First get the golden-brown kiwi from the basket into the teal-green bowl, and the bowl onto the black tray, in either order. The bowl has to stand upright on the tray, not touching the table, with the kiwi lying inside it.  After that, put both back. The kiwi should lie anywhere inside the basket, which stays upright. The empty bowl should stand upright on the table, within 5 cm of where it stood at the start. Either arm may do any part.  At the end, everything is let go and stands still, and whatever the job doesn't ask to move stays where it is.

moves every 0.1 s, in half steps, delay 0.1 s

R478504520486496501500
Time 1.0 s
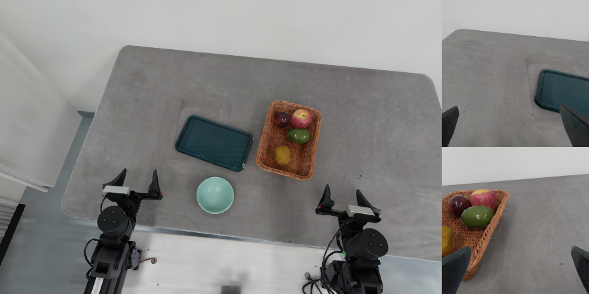C566 R595678297513525596599507485091 L442679310508522597599491494091

R455506538472494500500
R448496550468494501500
R454490552468496503500
R456496548466494503500
R455502542462492503500
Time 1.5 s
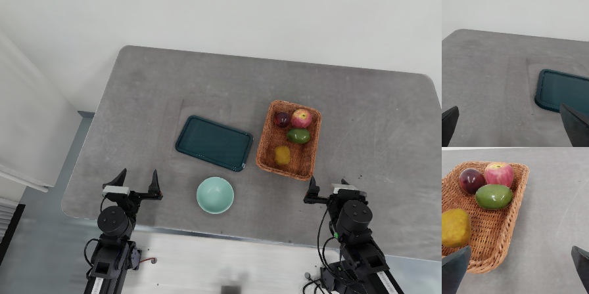C566 R584680306506549587599504491091 L442679310508522597599491494091

R457508536458492501500
R455512534458492503500
R454514532456492503500
R454514532456490503500
R454512530456490502494
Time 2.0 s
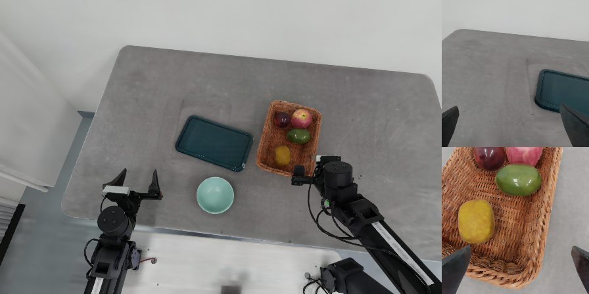C566 R574681316501574567600502496091 L442679310508522597599491494091

R454512528456490502494
R471510514470494502500
R475510510472496502495
R473508512472496502500
R471508518474494502500
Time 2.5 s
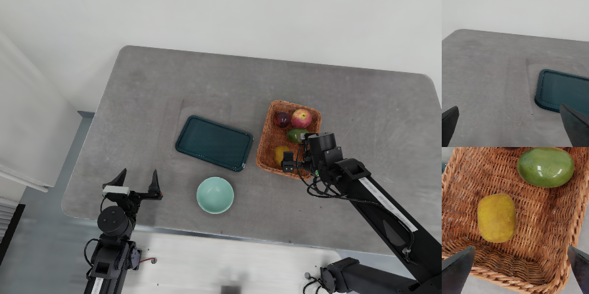C566 R566682322497589546600503502083 L442679310508522597599491494091

R482510503480496502500
R486506505484496501500
R485506507484496499500
R485506507484496499500
R486506505484496501500
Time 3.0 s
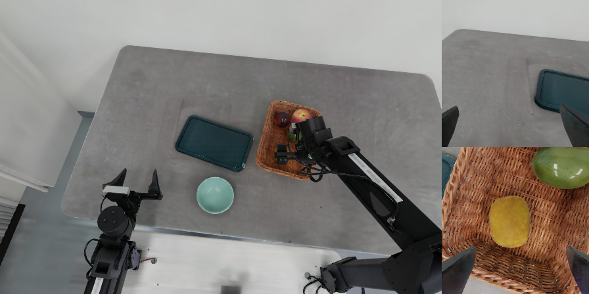C566 R562683326495594533600504504081 L442679310508522597599491494091

R486506505484496501500
R486508505486496501500
R488508503486498499500
R492506501490498501500
R496504496494498500500
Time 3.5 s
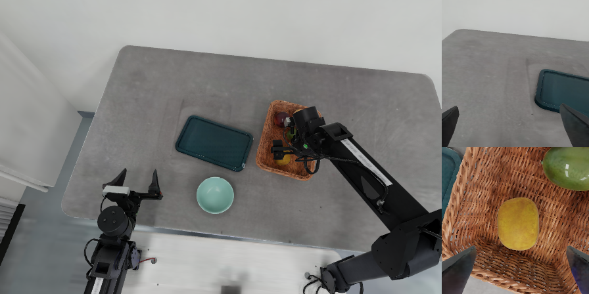C566 R559684328494597525600504506081 L442679310508522597599491494091

R498504496
R498504498
hold
R498504498
R500504498
hold
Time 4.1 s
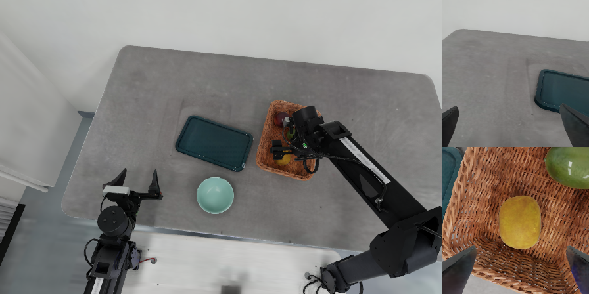C566 R559684327494597523600505506081 L442679310508522597599491494091

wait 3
R499526508500498500500
R495548514500496498500
R495552514
R497542514502496500500
R499534514
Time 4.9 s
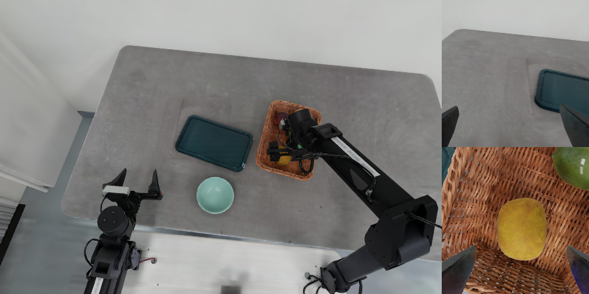C566 R558691329494597522600504508081 L442679310508522597599491494091

R499532510502496500500
R499528508
R498520506
R498518504
R498518504
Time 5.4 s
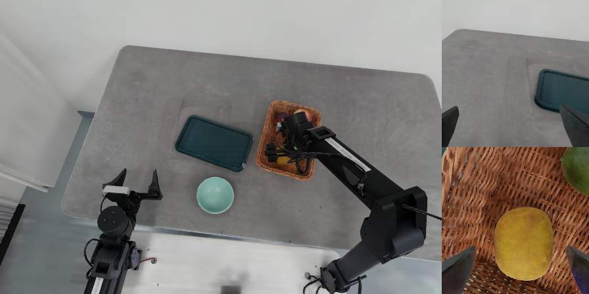C566 R557697331494597522599504510081 L442679310508522597599491494091

R500518502
R500518502
R500518502
R500512502500500500460
R500506500500500500460
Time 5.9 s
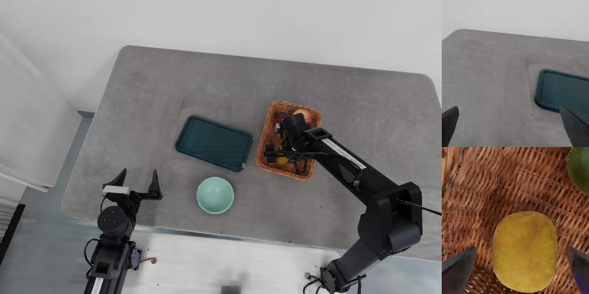C566 R557700332494597523599504510075 L442679310508522597599491494091

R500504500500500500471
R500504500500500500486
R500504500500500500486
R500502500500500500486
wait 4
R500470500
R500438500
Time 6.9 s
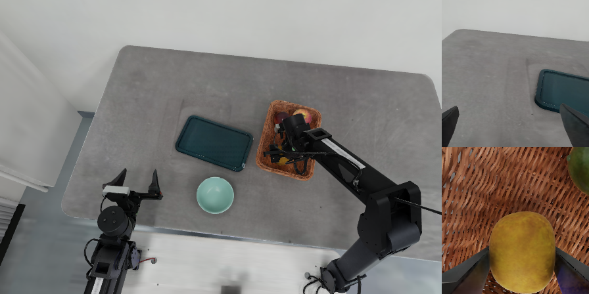C566 R557701332494597522599504510053 L442679310508522597599491494091

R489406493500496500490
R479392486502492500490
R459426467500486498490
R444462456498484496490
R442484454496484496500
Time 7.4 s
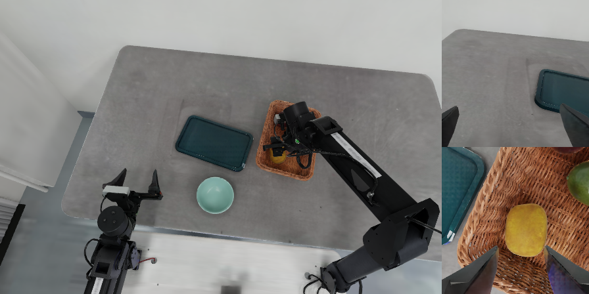C566 R551683330492597524598504517040 L442679310508522597599491494091

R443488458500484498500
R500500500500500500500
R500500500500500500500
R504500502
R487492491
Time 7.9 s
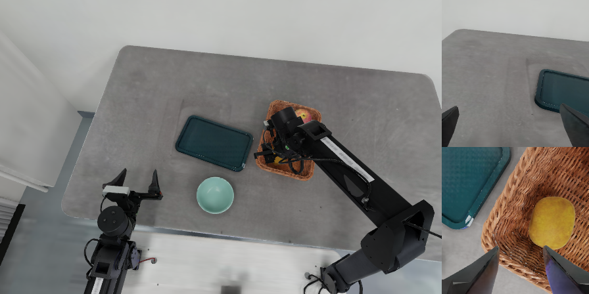C566 R545683325491597521597504524039 L442679310508522597599491494091

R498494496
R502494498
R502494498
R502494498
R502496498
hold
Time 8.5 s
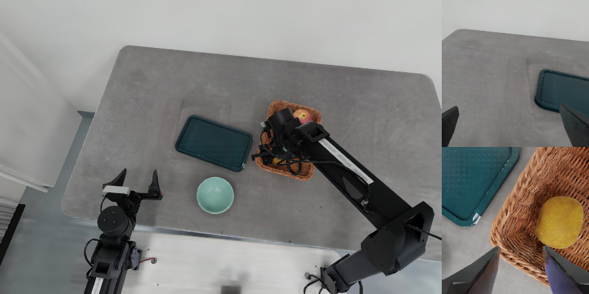C566 R543682324490597522597504525039 L442679310508522597599491494091

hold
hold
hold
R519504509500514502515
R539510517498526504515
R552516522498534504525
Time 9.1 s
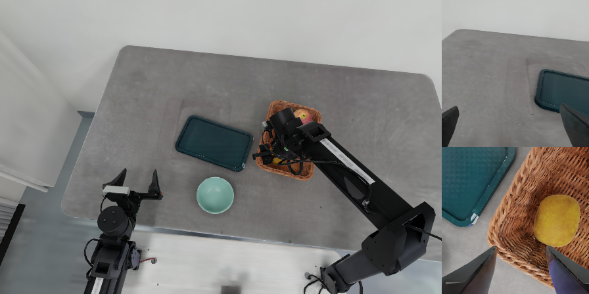C566 R546683325491597522598505521049 L442679310508522597599491494091

R548518522498536504518
R530538522498526504514
R516552519500514502506
R507554515500508502500
R499540516
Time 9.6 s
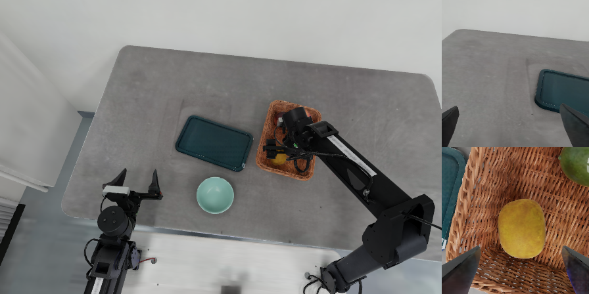C566 R554690329494597522600507500074 L442679310508522597599491494091

R495532514
R497528508
R496526506
R496516504
R498516504
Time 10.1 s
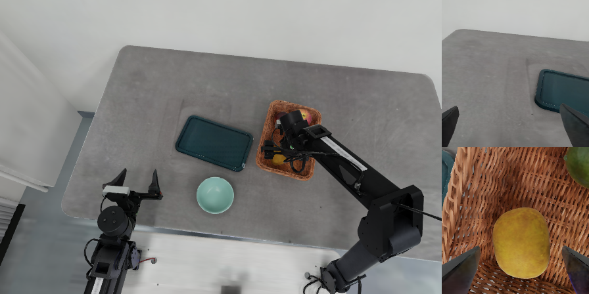C566 R554696332493597523600507499074 L442679310508522597599491494091

R498516502
R496520502
R496520504
R498516504
R498510500498500500465
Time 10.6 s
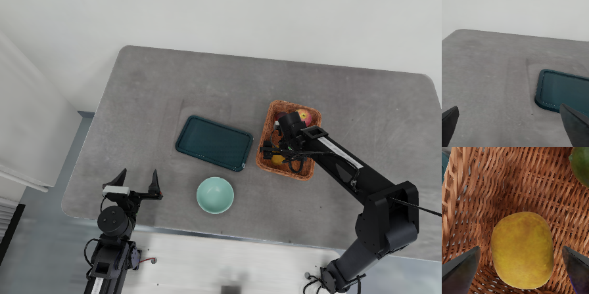C566 R554699333493597523600507499074 L442679310508522597599491494091

R498506500500498500465
R500506500500498500477
R500504500500500500485
R498504500500500502485
R498504500500498500485
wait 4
R500468500
R500434500
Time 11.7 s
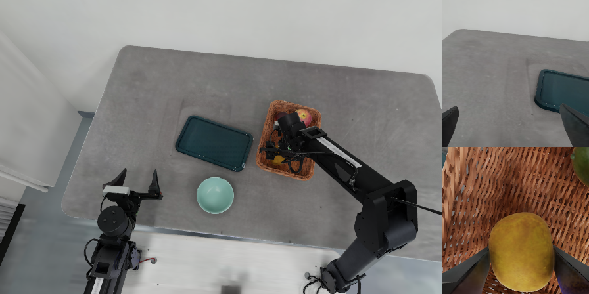C566 R554700333494597523600507499054 L442679310508522597599491494091

R485404489500494500490
R468394476500488500490
R448432458498480498490
R442468450498478498490
R438488449498478496490
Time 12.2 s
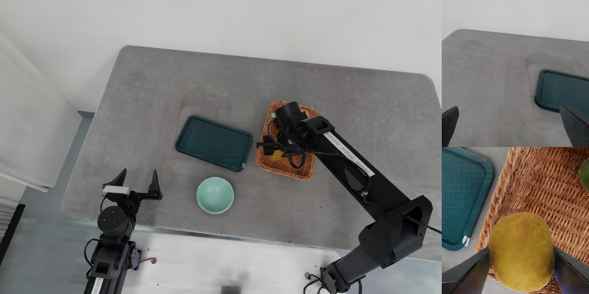C566 R546683329491597523599508508054 L442679310508522597599491494091

R463490469500488498490
R464492471502486496490
R457494465502480496490
R440494457502474496490
R438494457502470498490
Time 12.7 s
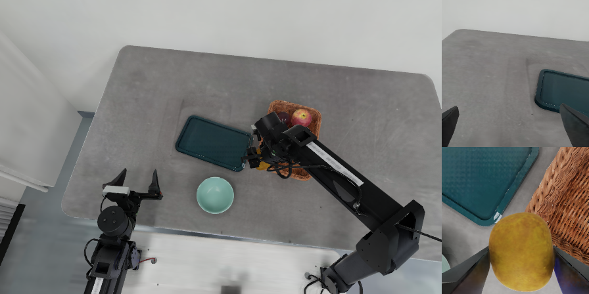C566 R534683321489597521597506524054 L442679310508522597599491494091

R440494457504468498490
R455496467502474498490
R453496468504472496490
R445496464504466496490
R458492473504474498490
